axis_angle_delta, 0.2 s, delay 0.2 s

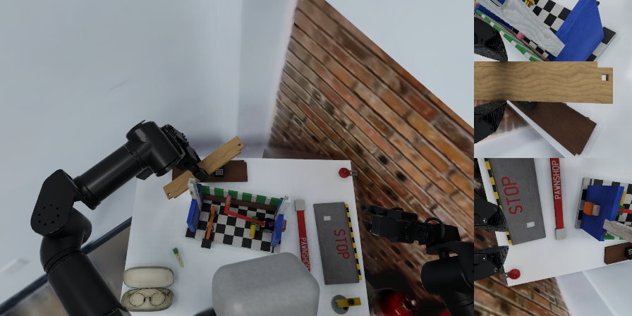R 351 -353 228, 40 30 -86, 91 -14 38, 20. L 512 144 187, 6 -37 -93, 88 46 -13, 55. Camera 75 47 1248, 41 -1 -91, 1 -100 2

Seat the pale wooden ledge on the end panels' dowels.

right position: 0.0 0.0 0.0; rotation: -0.57 0.52 0.64 0.1; gripper: 2.0
left position: -0.6 -3.9 0.7; rotation: 0.33 -0.11 -0.94 11.9; gripper: 1.5
